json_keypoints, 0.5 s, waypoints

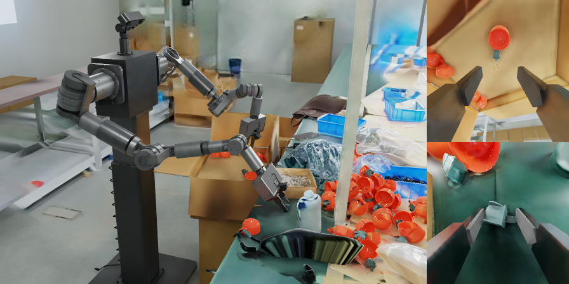R 801 -249 320, 64 -2 -77, -4 -100 -1, 42. L 509 279 336, -15 6 -99, -38 -93 0, 44. Camera 1031 -1676 1093, -32 88 -34, 94 34 0
{"right": {"points": [725.1, -246.6, 412.1, 802.5, -217.7, 319.9, 800.2, -279.3, 319.2]}, "left": {"points": [527.2, 272.1, 454.5, 496.6, 249.2, 336.3, 520.7, 308.9, 336.0]}}

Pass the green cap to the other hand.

{"right": {"points": [679.5, -259.8, 469.2, 751.9, -206.6, 386.1, 748.9, -251.3, 368.8]}, "left": {"points": [495.5, 219.3, 492.0, 482.5, 162.3, 382.5, 513.6, 216.3, 369.3]}}
